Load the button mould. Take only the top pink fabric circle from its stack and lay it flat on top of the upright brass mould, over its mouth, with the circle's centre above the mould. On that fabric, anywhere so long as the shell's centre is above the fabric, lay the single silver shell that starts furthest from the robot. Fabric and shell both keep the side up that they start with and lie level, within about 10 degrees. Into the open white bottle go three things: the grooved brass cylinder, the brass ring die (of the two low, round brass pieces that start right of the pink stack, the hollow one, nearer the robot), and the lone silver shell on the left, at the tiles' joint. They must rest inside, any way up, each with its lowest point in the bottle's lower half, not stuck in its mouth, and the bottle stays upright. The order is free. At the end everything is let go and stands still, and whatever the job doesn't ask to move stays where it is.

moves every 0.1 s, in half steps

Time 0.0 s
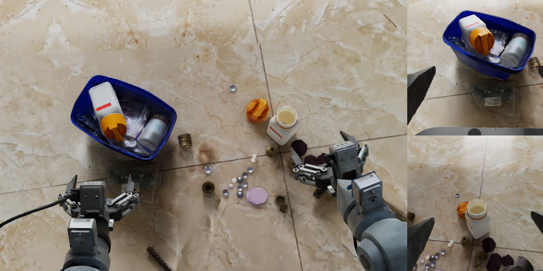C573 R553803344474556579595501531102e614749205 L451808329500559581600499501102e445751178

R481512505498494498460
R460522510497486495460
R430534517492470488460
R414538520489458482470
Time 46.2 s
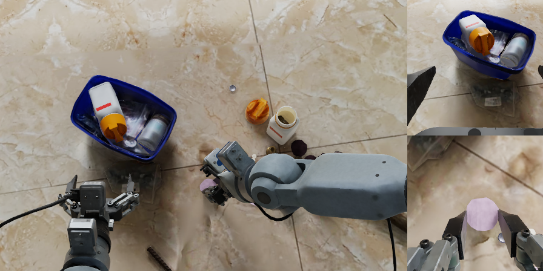C573 R502853330462591517567515572034e604731301 L451808329500559581600499501101e445751178

R500504500
hold
hold
hold
R498500498500498500514
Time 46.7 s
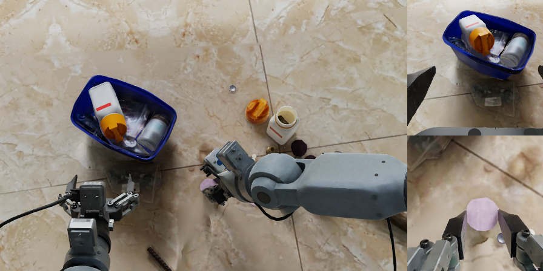C573 R502853330462591517567515572035e603731301 L451808329500559581600499501101e445751178

R498500498500498500513
R498500500500500500509
hold
hold
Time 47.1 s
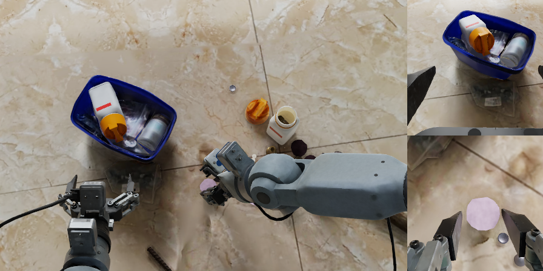C573 R502853330462591517567515573045e604731301 L451808329500559581600499501101e445751178

hold
hold
R502480502500500500484
R502460502500500500484
R503452521502502500488
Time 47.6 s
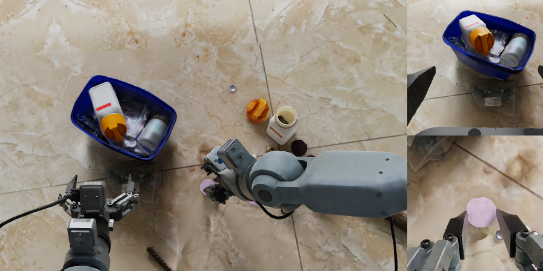C573 R503849331462591517568515572032e605729302 L451808329500559581600499501101e445751178

R504456535502504500500
R516464572506508499500
R523466603510514500500e503470521
R532478625512518498500e492474521
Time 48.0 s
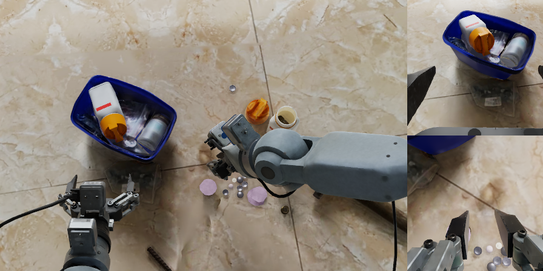C573 R505842345464590523572512568030e606725304 L451808329500559581600499501101e445751178

R537488632513518496500
R535502630512518498500
R532508633512518498500
R537522628513518496500
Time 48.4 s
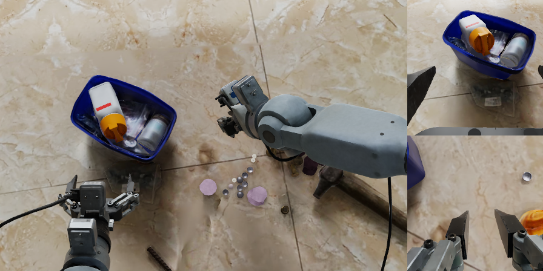C573 R511843371469588534580505560030e600724307 L451808329500559581600499501101e445751178

R536530624513518496500
R532542599511514498500
R528548576507512497500
R525544547503508496500
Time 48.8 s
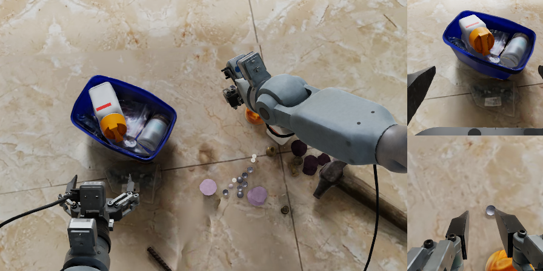C573 R515850389473586542585501553030e589728308 L451808329500559581600499501101e445751178

R517532529
R514520513
R510508504
R504504501
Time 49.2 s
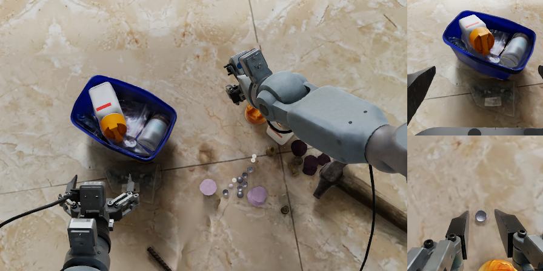C573 R517853391474586543586500552030e585730308 L451808329500559581600499501101e445751178

hold
hold
hold
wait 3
R500518500
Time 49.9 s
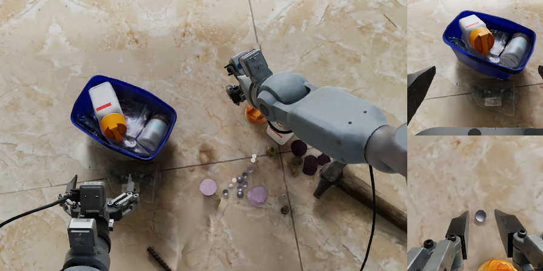C573 R517853392474586543586500552030e585730308 L451808329500559581600499501101e445751178

R500536500
R503536496
R508526499
R506512503
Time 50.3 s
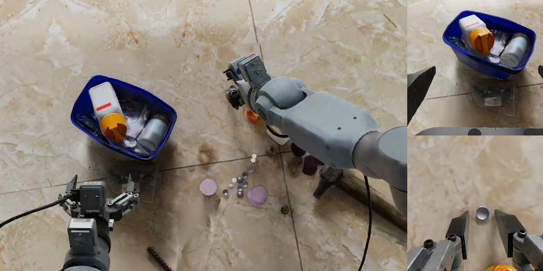C573 R517859391474586543586500552030e580733306 L451808329500559581600499501101e445751178

R504504503
hold
hold
R502502498500500500480
